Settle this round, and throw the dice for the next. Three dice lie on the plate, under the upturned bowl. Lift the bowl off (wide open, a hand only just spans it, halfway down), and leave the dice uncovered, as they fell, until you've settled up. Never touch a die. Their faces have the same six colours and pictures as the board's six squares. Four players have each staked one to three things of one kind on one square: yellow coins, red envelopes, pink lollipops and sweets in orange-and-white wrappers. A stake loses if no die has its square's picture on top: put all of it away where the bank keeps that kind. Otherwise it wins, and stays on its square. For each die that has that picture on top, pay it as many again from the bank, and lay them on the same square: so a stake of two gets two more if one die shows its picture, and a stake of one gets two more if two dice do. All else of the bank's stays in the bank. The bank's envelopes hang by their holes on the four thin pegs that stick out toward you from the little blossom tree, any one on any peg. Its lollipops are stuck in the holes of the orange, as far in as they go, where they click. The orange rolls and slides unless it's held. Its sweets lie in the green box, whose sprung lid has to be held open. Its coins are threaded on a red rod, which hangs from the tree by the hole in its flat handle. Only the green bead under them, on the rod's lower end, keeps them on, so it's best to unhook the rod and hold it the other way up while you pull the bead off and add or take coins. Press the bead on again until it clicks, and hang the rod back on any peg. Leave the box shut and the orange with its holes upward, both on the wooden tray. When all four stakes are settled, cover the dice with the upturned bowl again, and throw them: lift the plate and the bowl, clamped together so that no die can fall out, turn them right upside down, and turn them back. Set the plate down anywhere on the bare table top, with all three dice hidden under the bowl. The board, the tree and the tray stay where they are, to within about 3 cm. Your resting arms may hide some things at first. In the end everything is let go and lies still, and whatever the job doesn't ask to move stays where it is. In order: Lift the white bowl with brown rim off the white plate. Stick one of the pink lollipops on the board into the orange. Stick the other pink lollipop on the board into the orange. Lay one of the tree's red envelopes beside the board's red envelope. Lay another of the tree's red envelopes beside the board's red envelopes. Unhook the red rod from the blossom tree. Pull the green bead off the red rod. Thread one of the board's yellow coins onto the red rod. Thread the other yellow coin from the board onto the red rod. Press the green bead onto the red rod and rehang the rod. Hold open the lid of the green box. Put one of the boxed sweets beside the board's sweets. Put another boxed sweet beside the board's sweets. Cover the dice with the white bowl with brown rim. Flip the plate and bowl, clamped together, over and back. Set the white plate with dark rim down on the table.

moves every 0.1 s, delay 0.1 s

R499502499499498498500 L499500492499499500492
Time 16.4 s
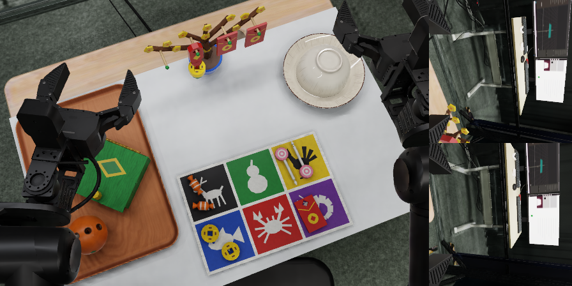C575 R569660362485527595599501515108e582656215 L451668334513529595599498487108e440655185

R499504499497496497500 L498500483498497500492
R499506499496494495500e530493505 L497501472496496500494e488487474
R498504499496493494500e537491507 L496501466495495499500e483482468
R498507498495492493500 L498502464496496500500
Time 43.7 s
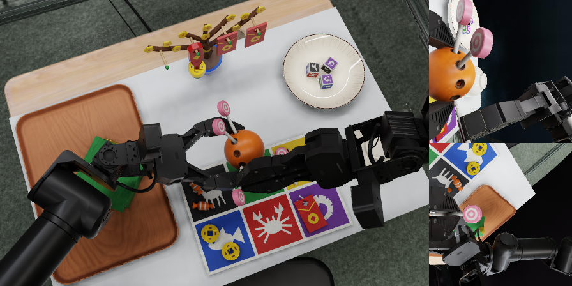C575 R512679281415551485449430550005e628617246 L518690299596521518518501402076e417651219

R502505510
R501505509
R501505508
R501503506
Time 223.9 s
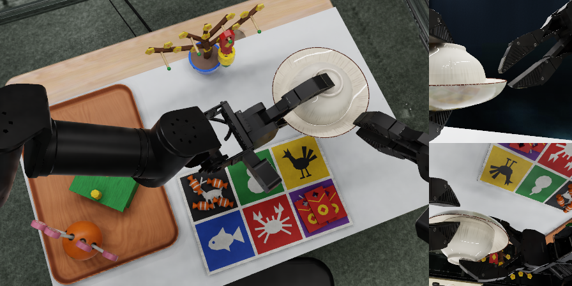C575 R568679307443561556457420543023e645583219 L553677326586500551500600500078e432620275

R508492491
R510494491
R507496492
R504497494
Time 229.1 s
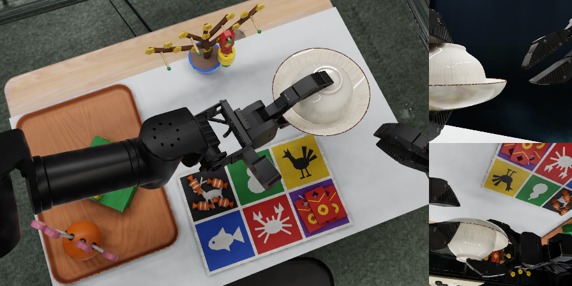C575 R574676301443560556457420542023e645577214 L553677326586500551501600499078e427634263

hold
hold
hold
R497500503
R494500506
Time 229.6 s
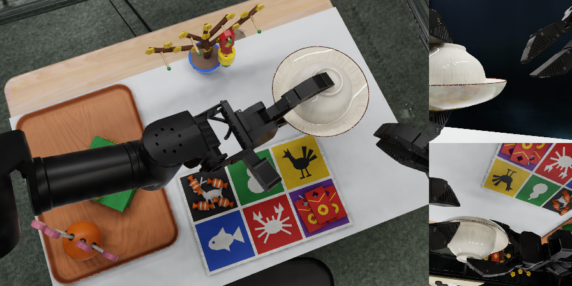C575 R574676301443560556457420543023e645578214 L553678326586501551499600500078e427634263

R487502513
R484504518
R489502513
R493504511
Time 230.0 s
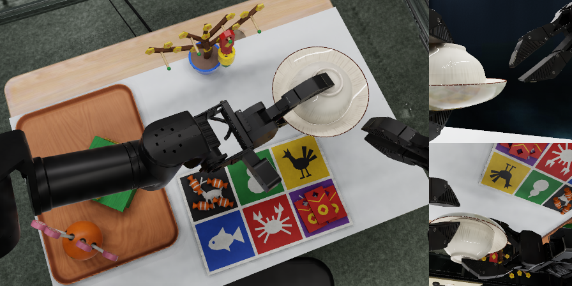C575 R569678305443560556457420542023e645582218 L553678326586500551499600500078e427634263

R493507511
R492507510
R495504507
R497504506
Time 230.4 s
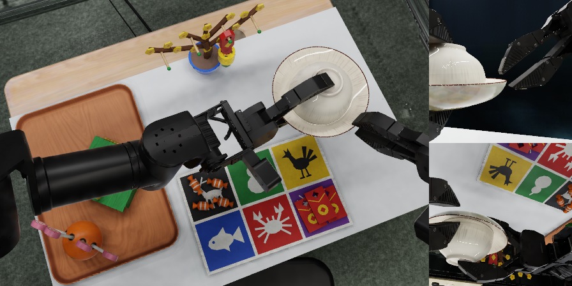C575 R566680308443560556457420542023e645586220 L553677326586500550499600500078e427634263

R497505506
R496505506
R496505505
R497503504
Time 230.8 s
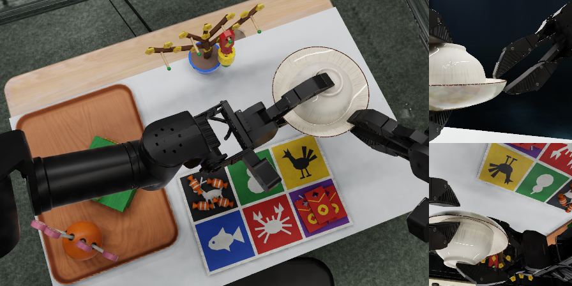C575 R564682310443560556458420542023e644588222 L553677326586500550499600500078e427634263

R498503504
R498504504
R498503503
R499501502
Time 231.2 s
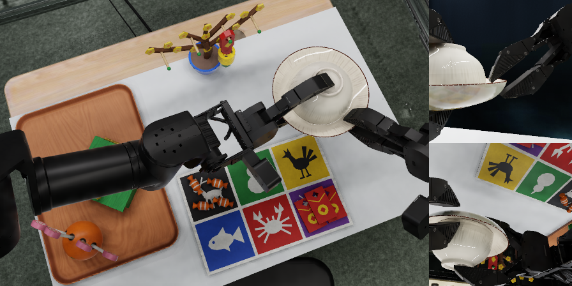C575 R563683311443560556458420542023e644589223 L553677326586500550499600500078e427634263

R500500501500500499476
R501500501500500499476
R500499501500500500485
R500499501500500500490
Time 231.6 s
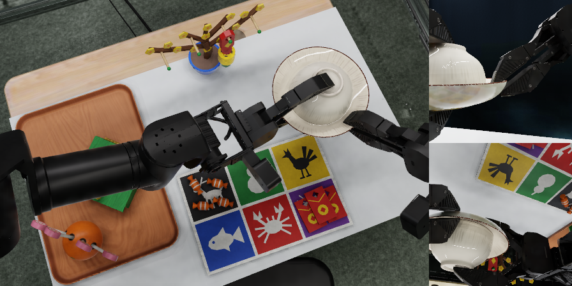C575 R564684311444561556457420543010e644590223 L553678326586500550499600500078e427634263

R500499501500500500490
R500499501500500500490
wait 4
L500500500499500500531
L500500500499500500531
L500500500500500500527
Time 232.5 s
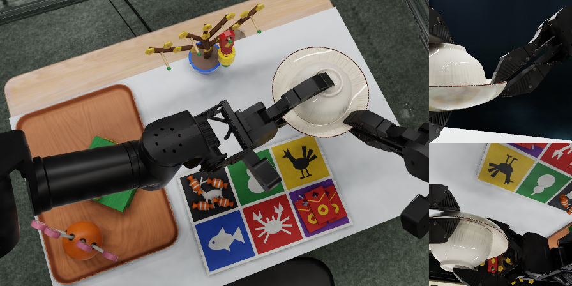C575 R564684310444561556456421543010e644590223 L554676326586500550500600500095e427634263

R499498502 L498505500500499501513
R499498501 L498505499
R499498501 L499504498
R499499501 L500502499
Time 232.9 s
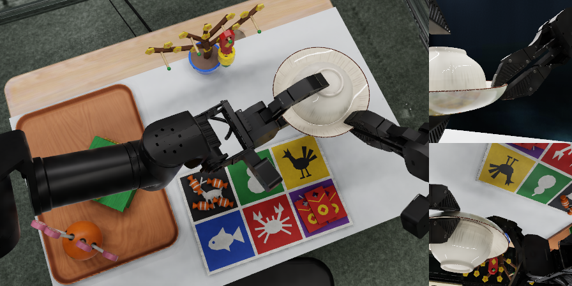C575 R564684311444561556457421543010e644590223 L554677326586500551500600500108e427634263

R499499501 L499502500
L494502497
L490501495
L480501489
L473500484
